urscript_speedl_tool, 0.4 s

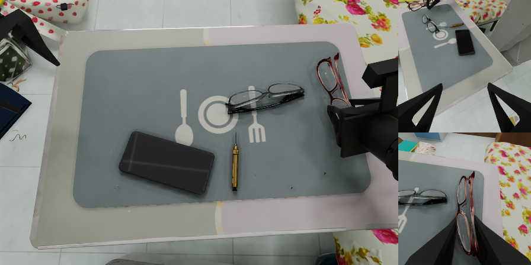R 238 465 181, -16 70 69, 97 0 22, 33. L -252 382 191, 61 71 -36, -45 -7 -89, 89. Camera 494, -2 96 29, 100 2 0

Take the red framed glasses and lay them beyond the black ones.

speedl(in_tool([-0.011, -0.001, 0.010, -0.03, 0.00, 0.01]), a=5) # right
rq_move(112) # right
speedl(in_tool([-0.001, 0.002, -0.001, 0.01, 0.00, 0.00]), a=5) # left
rq_move(0) # left
